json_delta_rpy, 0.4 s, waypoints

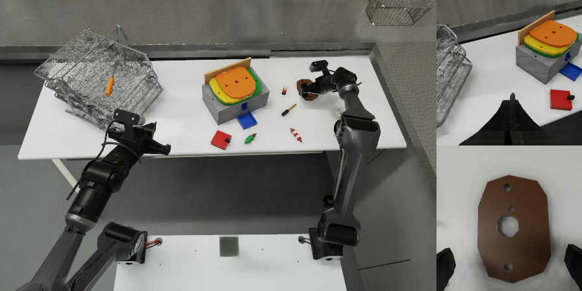R 586 -370 43, 50 12 -86, 21 -98 -1, 99. L 251 206 292, 84 -27 -47, -32 -95 -3, 0. Camera -141 47 895, 49 -2 -87, -3 -100 1

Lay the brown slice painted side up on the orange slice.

{"right": {"position": {"x": 11.4, "y": 0.0, "z": -26.7}, "rotation": {"roll": -0.2, "pitch": -0.6, "yaw": 0.1}, "grip": 1.00}, "left": {"position": {"x": 0.0, "y": -0.1, "z": 0.1}}}
